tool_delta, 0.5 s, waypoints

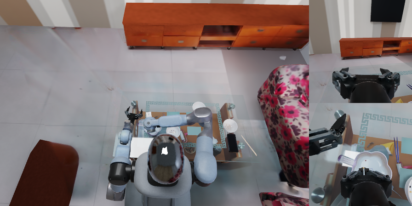R -33 1337 510, -4 96 29, 99 0 14, 6. L -144 1238 639, 18 28 94, 98 0 -19, 103. Camera 1384, 1 88 48, 100 -1 0

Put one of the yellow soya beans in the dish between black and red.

R499500532500500500496
